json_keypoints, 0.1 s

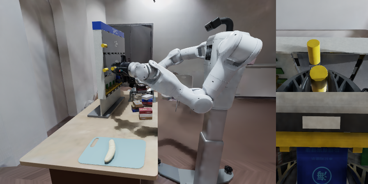R 707 -297 221, 100 1 -9, -1 100 0, 55. L 609 92 356, 86 -50 -1, 0 0 100, 20. Camera 317 903 447, 17 -95 -27, -98 -17 0
{"right": {"points": [587.4, -297.9, 231.9, 707.2, -334.6, 221.5, 706.6, -259.5, 221.3]}, "left": {"points": [505.3, 152.7, 357.2, 609.2, 92.4, 376.5, 609.0, 92.6, 336.5]}}

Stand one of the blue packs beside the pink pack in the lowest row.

{"right": {"points": [587.3, -297.7, 227.8, 707.1, -330.7, 217.4, 706.6, -263.0, 217.3]}, "left": {"points": [505.3, 152.8, 357.0, 609.1, 92.4, 374.5, 609.0, 92.6, 338.3]}}
